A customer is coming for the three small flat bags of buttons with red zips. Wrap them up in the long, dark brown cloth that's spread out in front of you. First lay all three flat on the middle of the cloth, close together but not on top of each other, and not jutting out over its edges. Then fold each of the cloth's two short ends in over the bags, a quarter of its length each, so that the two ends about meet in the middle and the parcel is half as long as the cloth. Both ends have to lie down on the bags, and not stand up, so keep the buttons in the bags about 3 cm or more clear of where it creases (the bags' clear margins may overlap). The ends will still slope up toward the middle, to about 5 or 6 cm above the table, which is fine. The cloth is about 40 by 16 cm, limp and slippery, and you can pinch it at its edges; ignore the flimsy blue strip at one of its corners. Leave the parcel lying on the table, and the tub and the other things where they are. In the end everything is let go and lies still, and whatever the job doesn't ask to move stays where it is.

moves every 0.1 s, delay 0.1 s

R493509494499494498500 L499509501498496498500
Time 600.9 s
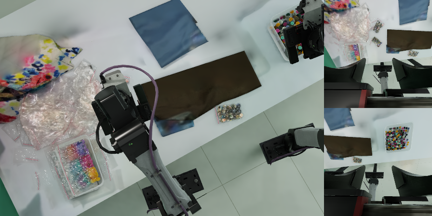C583 R597766329483589543593500536087 L468766280483587545593500536087

R487517488498487496500 L498517501497492496500
R480526480497481494500 L497526502495488495500
R478525477498477493500 L495529503495485494500
R478523477500476492500 L494529504496483495500
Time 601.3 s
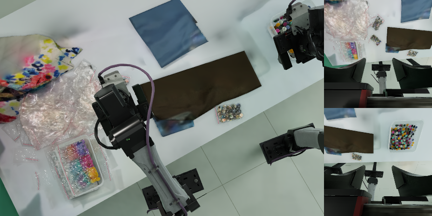C583 R593772327482591537589500545087 L468771279485590541592497540087

R480522478501476492500 L493530505496482495500
R481524479500476491500 L492530506495481495500
R482525479500476491500 L492530506495481495500
R481526480500476491500 L492531506495481495500
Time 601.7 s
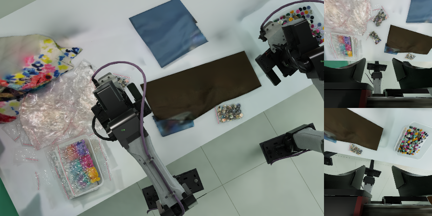C583 R584783318480594527573496568087 L468781280486594532583494555087

R482526479500476492500 L493532504494481495500
R482526480500476492500 L493531504494481495500
R482525480500476492500 L493531504494481495500
R481525480499476492500 L494532503494481494500
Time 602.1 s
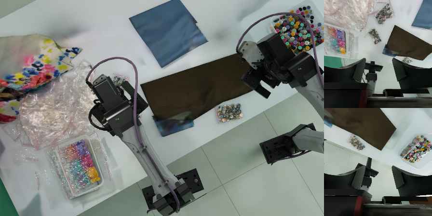C583 R576793310482597518552494585087 L467791281488597523573493568087

R482526479499476492500 L493532502494481494500
R482529480498476491500 L493533501494480494500
R482532480497476490500 L493533501493480494500
R481533480497476489500 L494533501493481494500
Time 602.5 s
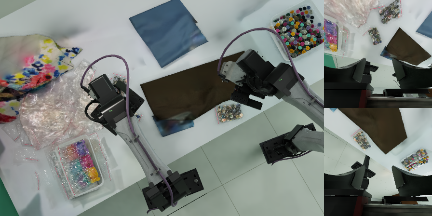C583 R569801303485598512529493596087 L466801282492598515561493579087

R482533480497476490500 L494533501493481494500
R490522487498483492500 L496523499494486496500
R492520489498484493500 L496521498495486497500
R492519489498485493500 L497519498495487497500
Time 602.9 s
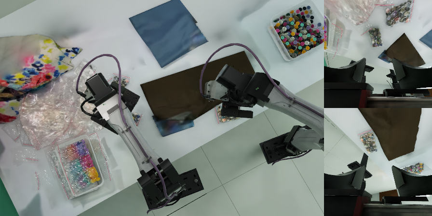C583 R562810297490599506507495600087 L465810283496600509549495587087

R492521486498484492500 L497521497494487496500
R497517488498488493500 L498517496494490497500
R500514491498490493500 L499515496495491497500
R501511493499491494500 L499512495495492497500
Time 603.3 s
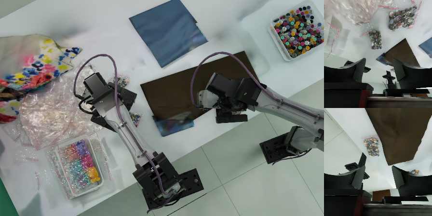C583 R557815294492600503493496600087 L464815284497600506541496591087

R500512491498491493500 L499513495495492497500
R501512491498492493500 L500513495495493497500
R503511492498493493500 L500511495495494497500
R504510493498493494500 L501510495495494497500
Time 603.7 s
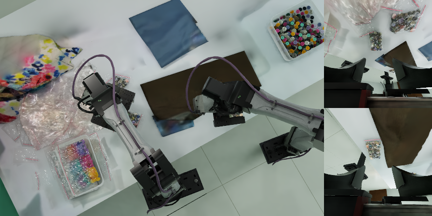C583 R555817292494600502486497599087 L464818285498600504536497593087

R504509493498493494500 L501510494495494497500
R504510492498493493500 L501510494495494497500
R505508493498494494500 L501508494496495497500
R507506494499495494500 L501507494496496497500
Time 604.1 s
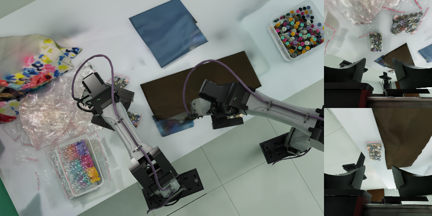C583 R554819291495600501482498598087 L463819285499600503533497594087

R508504496499497495500 L502505493496497498500
R509503496499497495500 L502505493496497498500
R509503496499498495500 L503504493496497498500
R510503496499498495500 L503504493496498498500
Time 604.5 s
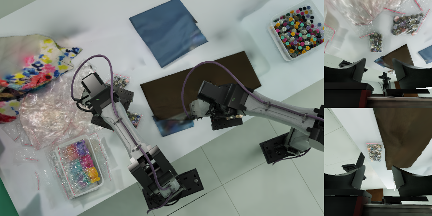C583 R553820291496600501480498598087 L463820285500600503532498595087

R509503496499498495500 L503504494497498498500
R508502497499499495500 L502503494497499498500
R507501498499499496500 L502501495497499499500
R507500498499500497500 L502500496
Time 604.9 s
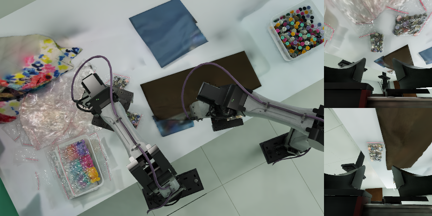C583 R554820290497600501478498598087 L463821284500600501530499595087

R505499498 L502499497
R504499499 L502498497
R502499499 L502498497
L501498498
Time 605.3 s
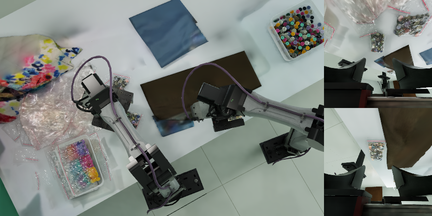C583 R555821290500600500478500598087 L464821284501600500529500596087

hold
hold
hold
L499499502
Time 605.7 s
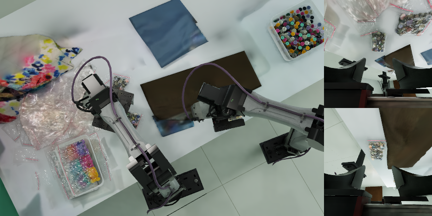C583 R555821290500600500478500598087 L464821283501600499529501596087

L499499502
L499499502
L499499502
L499499502
L499499502
R502509495500501500490 L500512499501504500500
R505518489500502500490 L501526497501508500500
R503524490501502501493 L502538497501508500500
R494523496502502504500 L501545499502506500500
R486519503503502507500 L497540505503504501500
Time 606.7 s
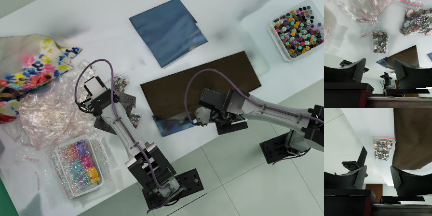C583 R560827286507600497478504597077 L465827280503600496533502594087

R485519506503502508500 L495534508504503502500
R486519505503502506500 L495526509505503503500
R488520504502502505500 L496521506504502502500
R488519505502502504500 L497517504504502502495
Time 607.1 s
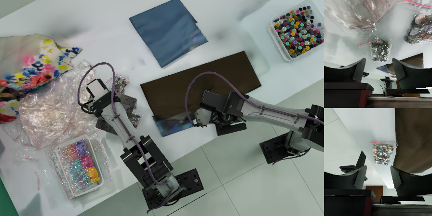C583 R560832286504600499478502598077 L465836281503600497534502594087

R489519504502502504500 L498515503503502501495
R489518504501502503500 L500513502502502501488
R489516504501502503500 L500511502502502501491
R490515504501502503500 L500509501502502500485
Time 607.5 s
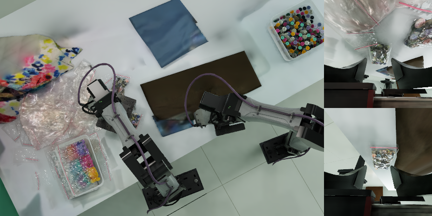C583 R559836286503600499478502598077 L464838282502600498534501594077

R491513503501502503500 L500508500502502500490
R492510503501502503500 L500508500501502500485
R491508503501502503500 L501508501501502500491
R492506503501502503488 L501506500501502500485
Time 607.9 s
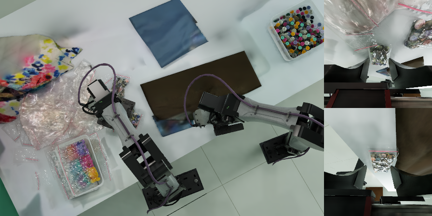C583 R559838286502600499478501598077 L464839282501600499534501594059

R493505503501502502488 L501504500501501500490
R494505502501502502483 L500504499500501500484
R493506502501502502490 L500504498500501500487
R494505502501501502485 L501504497499500500460
